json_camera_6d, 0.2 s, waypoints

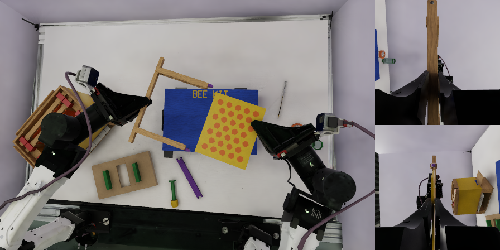R 163 -1 547, -54 -83 14, 10 10 99, 3. L -105 -60 577, 81 -59 -1, -10 -12 -99, 14. Camera 896, -13 -5 -99
{"right": {"position": [0.163, -0.001, 0.547], "rotation": [0.836, -0.548, -0.028, 0.100, 0.102, 0.990], "gripper": 0.003}, "left": {"position": [-0.105, -0.060, 0.577], "rotation": [-0.581, -0.800, 0.149, -0.095, -0.116, -0.989], "gripper": 0.014}}

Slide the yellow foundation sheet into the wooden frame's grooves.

{"right": {"position": [0.159, -0.005, 0.546], "rotation": [0.837, -0.547, -0.019, 0.093, 0.108, 0.990], "gripper": 0.000}, "left": {"position": [-0.105, -0.060, 0.577], "rotation": [-0.580, -0.801, 0.150, -0.093, -0.117, -0.989], "gripper": 0.000}}
